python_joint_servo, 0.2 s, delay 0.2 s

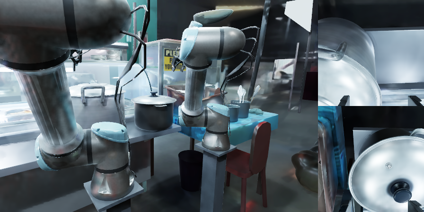R joints 46 -126 112 -96 -69 -40, 381 -350 420, 48 4 -88, -1 100 4, 75. L joints 72 -126 112 -103 -83 -13, 371 357 426, 47 -1 -88, 5 100 1, 75. Camera -565 521 429, 78 -59 -20, -60 -80 0
right.servo_j([0.807, -2.201, 1.951, -1.677, -1.206, -0.695])
right.gripper.move(0.075)
left.servo_j([1.263, -2.206, 1.958, -1.796, -1.445, -0.223])
left.gripper.move(0.075)

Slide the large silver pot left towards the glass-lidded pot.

right.servo_j([1.158, -2.237, 2.215, -2.092, -1.237, -0.073])
right.gripper.move(0.007)
left.servo_j([1.287, -2.164, 1.921, -1.739, -1.575, 0.204])
left.gripper.move(0.041)
